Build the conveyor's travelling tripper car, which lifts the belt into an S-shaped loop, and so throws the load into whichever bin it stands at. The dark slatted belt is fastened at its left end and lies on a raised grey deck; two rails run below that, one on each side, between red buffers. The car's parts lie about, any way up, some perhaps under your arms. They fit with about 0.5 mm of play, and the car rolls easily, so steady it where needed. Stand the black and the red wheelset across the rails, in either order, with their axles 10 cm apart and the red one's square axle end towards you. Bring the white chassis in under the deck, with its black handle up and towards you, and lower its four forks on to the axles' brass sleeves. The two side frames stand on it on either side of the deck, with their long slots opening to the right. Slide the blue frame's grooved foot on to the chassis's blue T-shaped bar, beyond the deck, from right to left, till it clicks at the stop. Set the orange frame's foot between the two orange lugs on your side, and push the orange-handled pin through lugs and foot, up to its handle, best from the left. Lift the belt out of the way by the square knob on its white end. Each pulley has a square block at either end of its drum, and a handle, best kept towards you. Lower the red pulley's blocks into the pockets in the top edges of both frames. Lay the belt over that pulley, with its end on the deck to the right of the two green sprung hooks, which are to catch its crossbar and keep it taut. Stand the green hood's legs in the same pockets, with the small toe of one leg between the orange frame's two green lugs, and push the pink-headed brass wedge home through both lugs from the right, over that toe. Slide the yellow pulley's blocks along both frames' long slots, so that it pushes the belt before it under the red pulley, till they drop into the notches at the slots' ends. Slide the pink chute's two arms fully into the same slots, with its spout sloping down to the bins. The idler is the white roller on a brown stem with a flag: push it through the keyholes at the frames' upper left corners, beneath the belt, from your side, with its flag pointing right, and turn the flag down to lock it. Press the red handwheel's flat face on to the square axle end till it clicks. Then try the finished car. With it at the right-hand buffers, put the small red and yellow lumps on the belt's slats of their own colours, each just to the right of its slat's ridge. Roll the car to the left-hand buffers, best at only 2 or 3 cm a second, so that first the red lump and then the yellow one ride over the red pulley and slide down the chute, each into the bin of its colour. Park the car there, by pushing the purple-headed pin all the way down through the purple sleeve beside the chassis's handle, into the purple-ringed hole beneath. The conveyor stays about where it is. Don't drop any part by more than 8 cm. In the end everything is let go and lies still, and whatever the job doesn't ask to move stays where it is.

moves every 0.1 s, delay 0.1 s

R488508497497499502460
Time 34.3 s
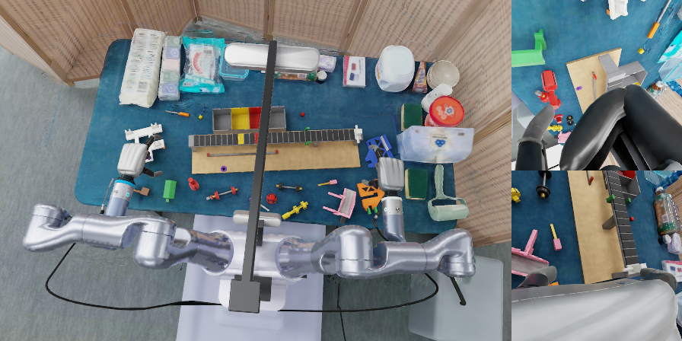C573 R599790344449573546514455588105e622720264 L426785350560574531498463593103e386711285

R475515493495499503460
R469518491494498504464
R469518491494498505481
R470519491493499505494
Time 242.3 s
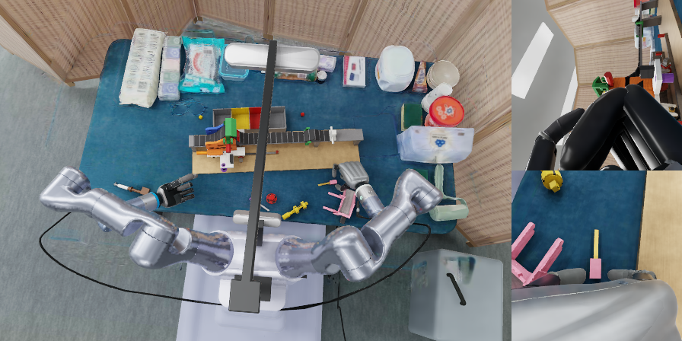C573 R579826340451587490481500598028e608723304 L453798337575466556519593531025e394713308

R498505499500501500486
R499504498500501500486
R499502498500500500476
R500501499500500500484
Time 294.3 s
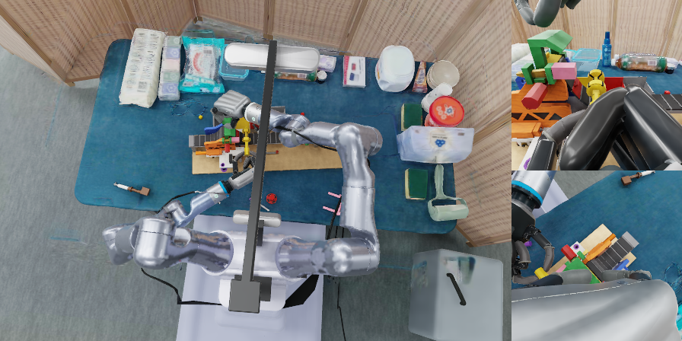C573 R479778376464585463424496565012e564692327 L497798359497526597600501503015e409760281

L496505502
L496505502
L497504501e499498507
L499502501e499498506
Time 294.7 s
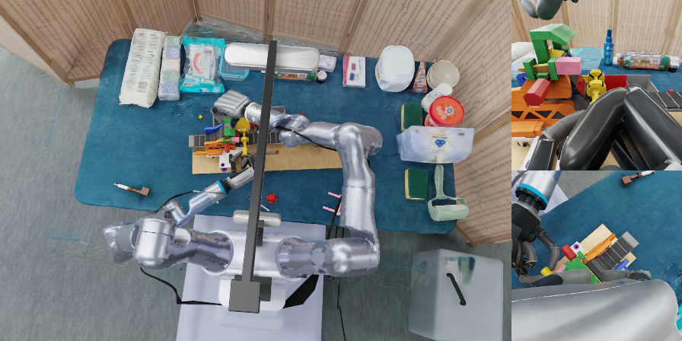C573 R479778376464585463424496565012e564692327 L495800359497526597600501503015e409760282

hold
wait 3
R500501500
R500503500
R500504500
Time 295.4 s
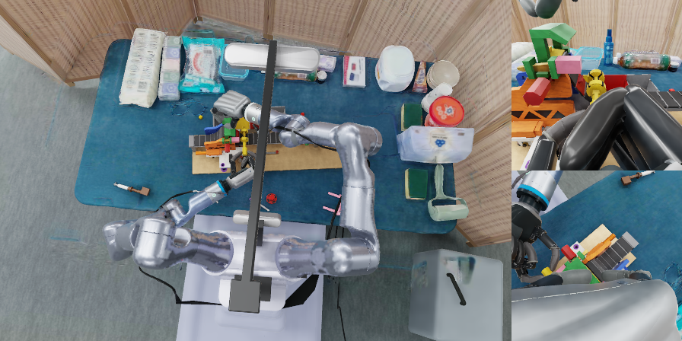C573 R479778376464585463424496565012e564692327 L495800360497526597600501503015e409759283

R501504500
R502504501
R501504501
R498504500
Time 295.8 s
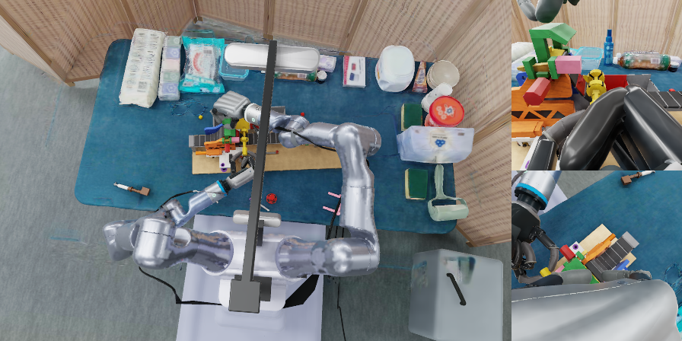C573 R479779376464585463424496565012e563693327 L495800360497526597600501503015e409759283

R498503500
R500503500
R501503499
R501503499
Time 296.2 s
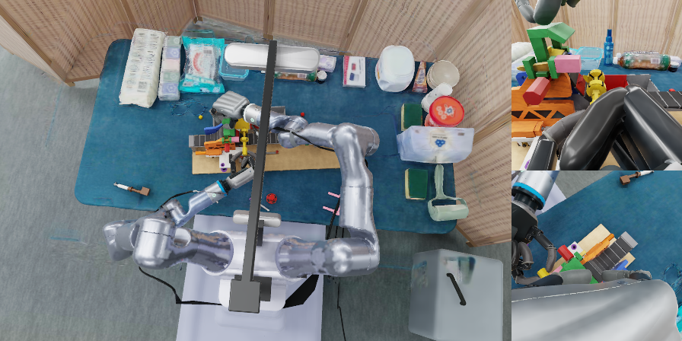C573 R478779376463585463424496565012e563693328 L495800360497526597600501503015e409759283

R502504499
R502504499
R502504499
R502504499
R502503499
R502503499
R502503499
R502503498
R502503498 L493503500499500500490
R503503499 L487505500498500500490
R502503499 L488504500
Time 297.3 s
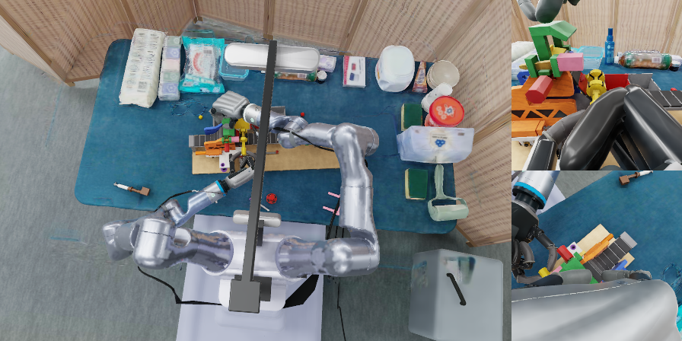C573 R478779376463585463425495565012e563694328 L494801360497527596600501503015e408759283

R502502499 L491502500499500500490
R502502499 L492501499
R502503499 L492500499
R502503499 L493500499
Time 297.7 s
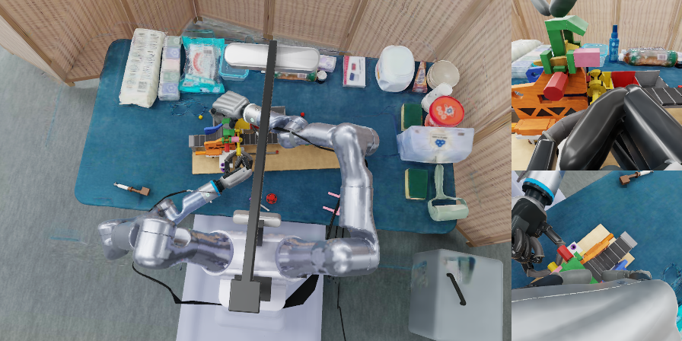C573 R478779376463585463424495565012e563694328 L490802360497527596600502503015e406757284

R502503499 L495500499
R502503499 L495501499
R502503499 L493500499
R502504499 L493500499
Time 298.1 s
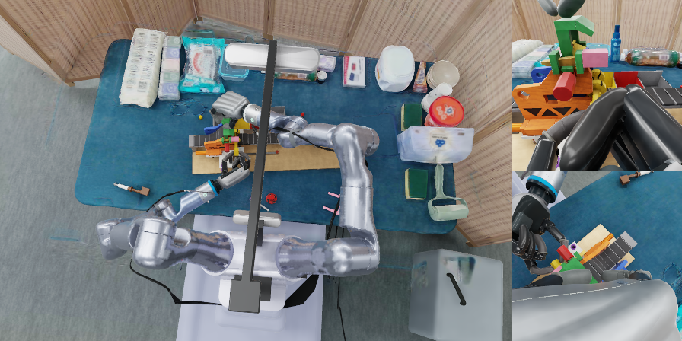C573 R478779376463585463424495565012e563694328 L488802360497528596600502503015e405756284

R502504499 L496500499
R502504499
R503504499
R503503498
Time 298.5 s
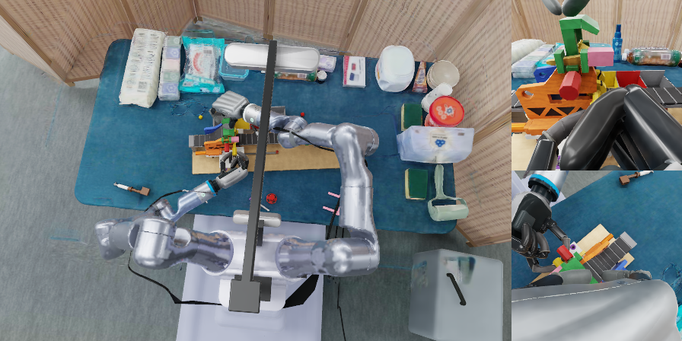C573 R478779376463585463424495565012e563694328 L486802360497528596600502503015e405755284

R503503499
R503503499
R503503499
R503503499
R503503499 L498500500
R503504499 L495500500
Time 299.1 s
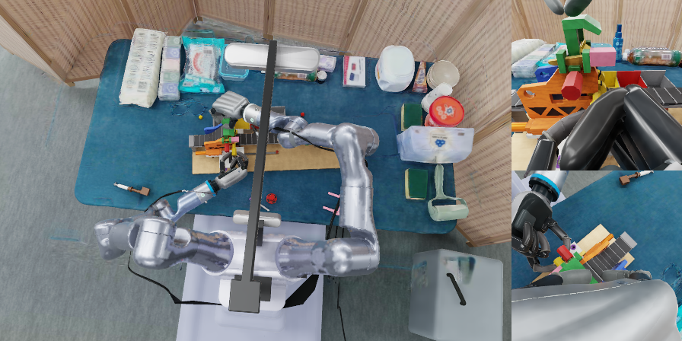C573 R478779376463585463424495565012e563694328 L486802360497528596600501503015e404755284

R503504499 L493500500
R502504499 L492500500
R502504499 L495500500
R502504499
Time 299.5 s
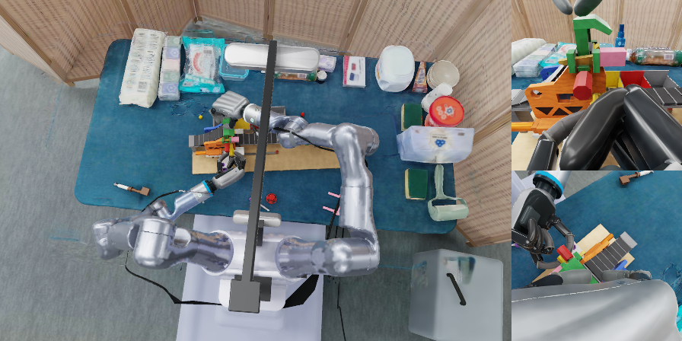C573 R478779376463585463424495565012e563694328 L484802360497528596600501503015e404754284

R503504498
R503503498
R503503499
R502503499
R502503499
R502504499
R502504499 L496500500
R502503499 L492500500
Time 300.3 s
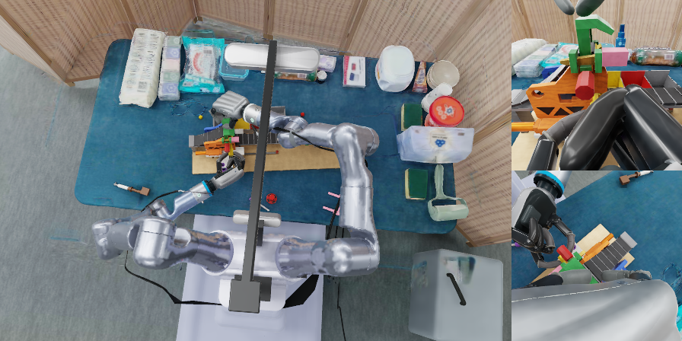C573 R478779376463585463424495565012e563694328 L483802360497528596600501503015e403754284

R503503498 L490500500
R503503498 L490500500
R502503499 L491500500
R502504499 L491500500
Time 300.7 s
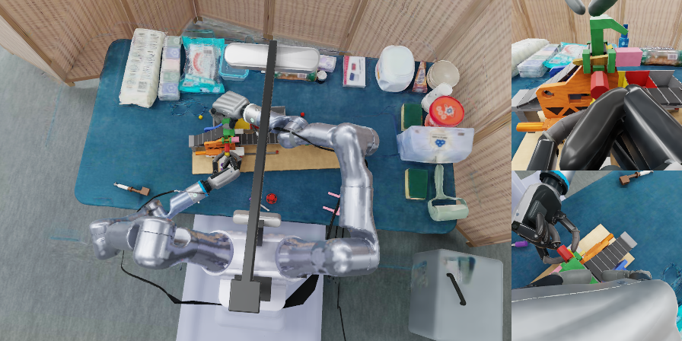C573 R478779376463585463424495565012e563694328 L480802359497528596600501503015e402753284

R502504499 L493500500
R502503498 L493500500
R502503498 L493500500
R502503498 L493500500
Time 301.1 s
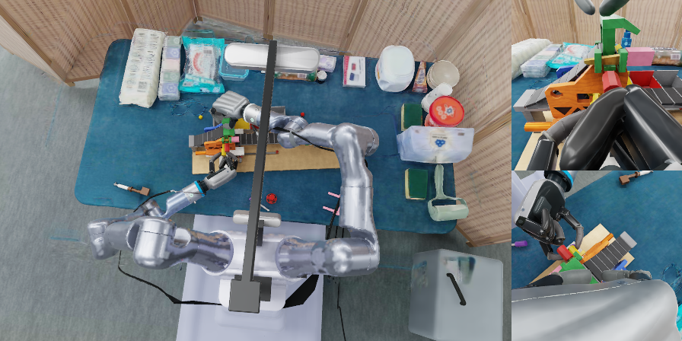C573 R478779376463585463425495565012e563694328 L477802359497528596600501503015e401752284

R502502498 L496500500
R502502499 L498500500
R502503499
R502503499
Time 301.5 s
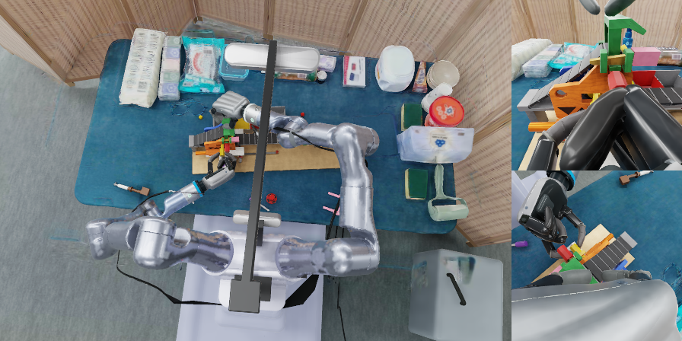C573 R478779376463585463424495565012e563694328 L476802359497528596600501503015e401751284

R502503499
R502503499
R502502499
R502502499
R502502499
R502502499 L498501500
R502502499 L497501501
R502502499 L498501501
R502502499
R502502499
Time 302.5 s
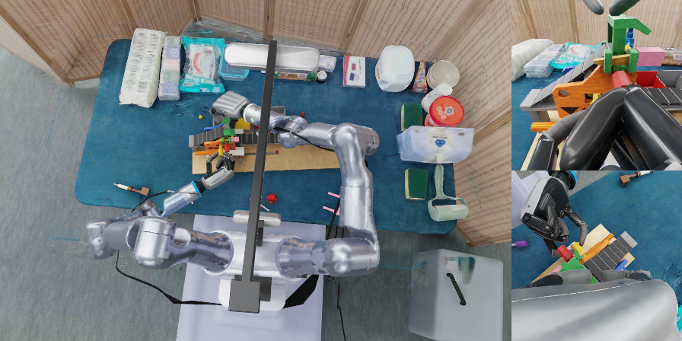C573 R478779376463585463424495565012e563694328 L475802359497528596600501503015e401751284

R502502499
R502502499
R502502499
R502502499
R502502499
R502502499 L497500500
R502502499 L494500499
R502502499 L494500499
R502502499 L494500500
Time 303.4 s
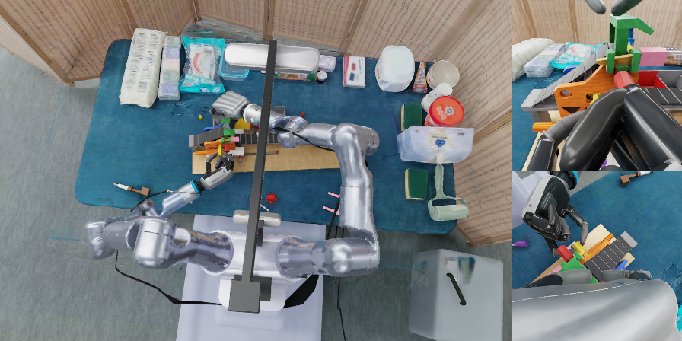C573 R478779376463585463424495565011e563694328 L474802359497528596600501502015e400750284

R502502499 L493500499
R502502499 L494500499
R502502499 L496500499
R502502499 L498500500
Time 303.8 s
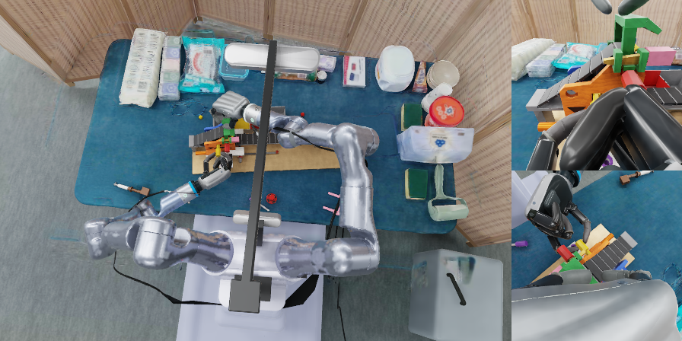C573 R478779376463585463424495565011e563694328 L472802359497528596600501503015e400750284

R502502499
R502502499
R502503499
R502503499
R502503499
R502502499
R502502499 L500503500
R502503499 L500506500
R502502499 L501506500
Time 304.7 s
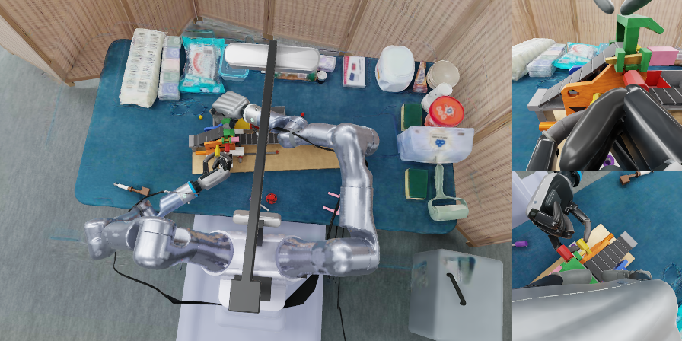C573 R478779376463585463424495565011e563694328 L472802359497528596600501503015e400750284

R502502499 L501504500
R502502499
R502502499
R502502499
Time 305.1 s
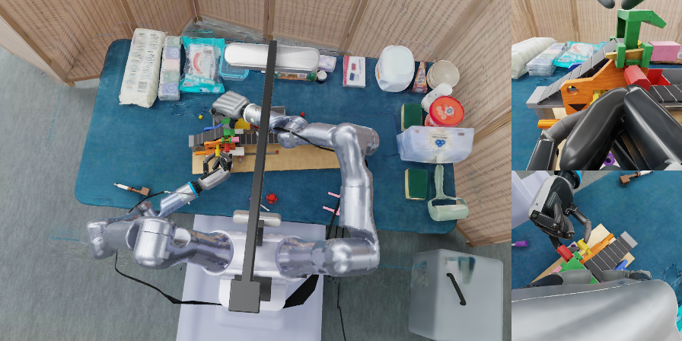C573 R478779376463585463424495565011e563693327 L472803359497528596600501503015e401751284

R502502499
R502502499
R502502499
R502502499
R504489497 L500500499499500500514
R507476495500499498500 L500500499499500500512
R516479491501498497500 L501500498499500500520
R524489485501497497500 L501499497500500500514
R530499481501497495500 L501498497500500500508
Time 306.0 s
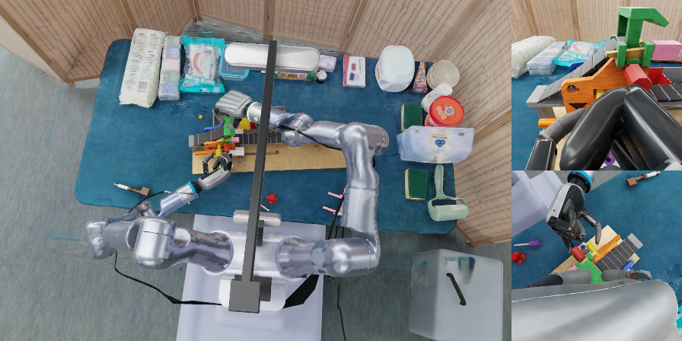C573 R483774372468587462423499563011e566686325 L472804359496529596600501503026e400751284

R518498490501499497500 L501499497
R517498491501499498540 L502496490
R523499486502497497540 L503494482500502500500
R531501483502497495530 L504493479
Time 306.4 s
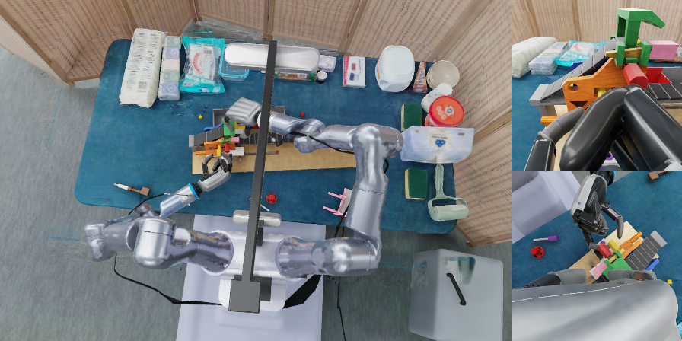C573 R494775365475589462420504560042e572681322 L472803356497529596600502503029e399750282

R519499490501499498514 L502495487
R518499491501499498507 L508493486497506500500
R524501486502498497500 L514491482495510501500e488481514
R530503483502497497500 L518488479496512501500
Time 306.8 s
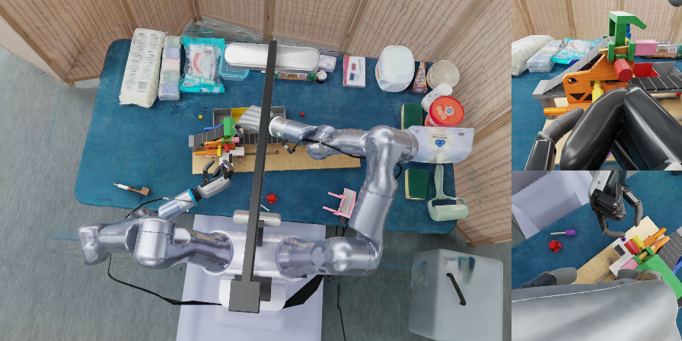C573 R502776360480590462419507558052e578678319 L474801350502531595600502498029e397747281

R519501491 L512493486497508500500
R518502492502499499500 L512493487497508500500
R523503487503498499500 L516491484496511501500
R531507483502498498500 L519489482495513501500
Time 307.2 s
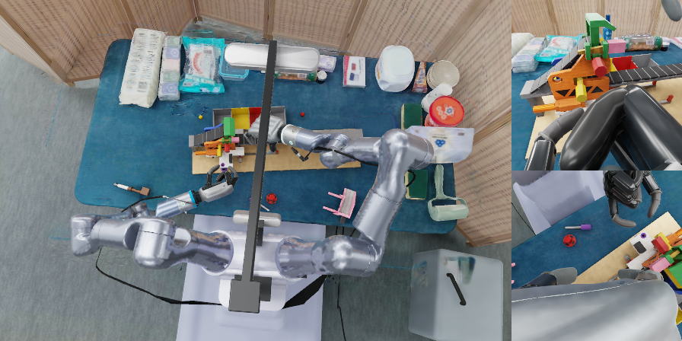C573 R512777354485592464417508555052e584677315 L479798345513537592599503485029e394740286

R519503492 L511493489497508501500
R518503492501498499500 L511493488497508501500
R524506488502497499500 L515492483495511501500
R531510485502497498500 L518489481495513500500e502481528
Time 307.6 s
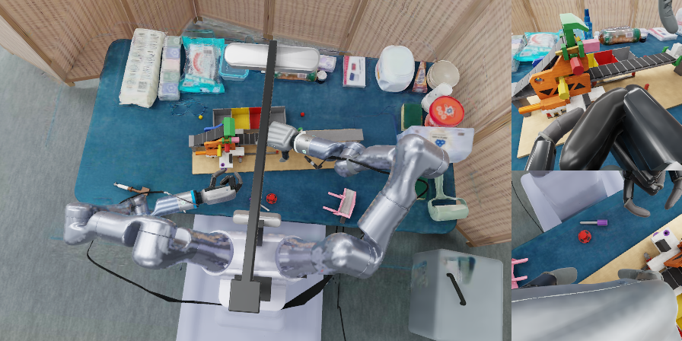C573 R522780349488593464415509553052e591678311 L484796339524543587596503472029e392734293

R518504492 L511493488498508500500e502488520
R519505493502499500500 L512493487497508500500
R524507489503498501500 L515491483495511501500
R531511485503498500500 L518489481495513501500
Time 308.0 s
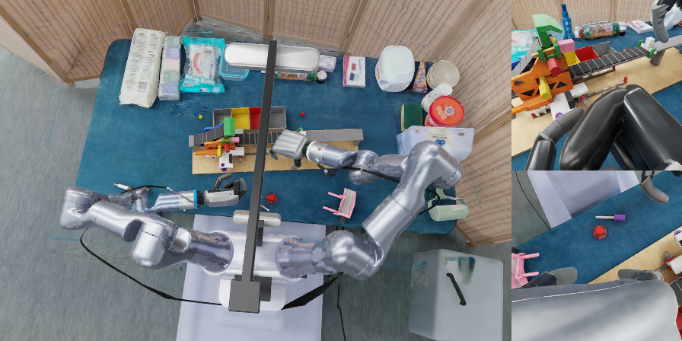C573 R531784344491594466414510550052e598680307 L489793334535548580591502459029e393729301

R518505492 L511493488498508501500
R518506492501498500500 L511493488498508500500
R524508490502497501500 L515492484495511501500
R533513487503497500500 L518489481495513501500
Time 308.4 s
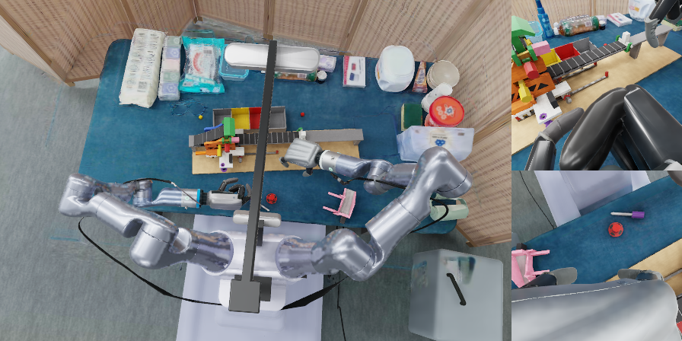C573 R542788338492594468412509547052e603681302 L495790328546554571584500445029e396724308

R519507493 L511492487498508500500
R517507492502499500500 L504496494499503499500
R522509489502498501500 L501498497e504497506
R531514486502498501500 L501498497e504497506
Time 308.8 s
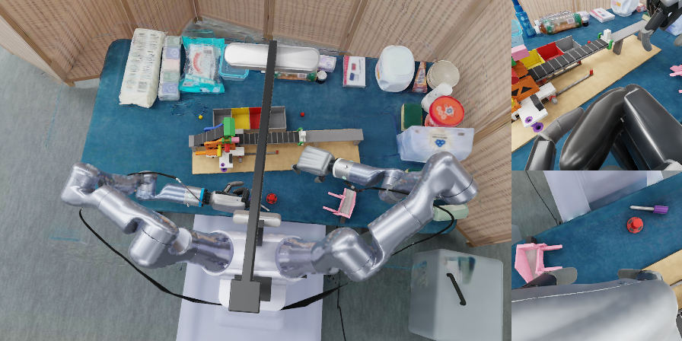C573 R550792334493595471411507545052e607684300 L498789325550555566580499440030e398721313

R518508492 L501499497
R517508492501498501500 L501498498
R523509490502497501500 L501498499
R532514486502498500500
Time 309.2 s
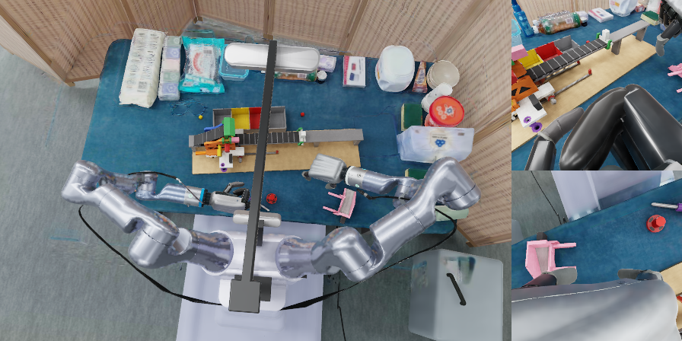C573 R560796330494596473409506542053e610688298 L498788325551556566580499439030e399721314

R517508491
R517508492502498501500
R523509490503497502500
R531514485502497501500
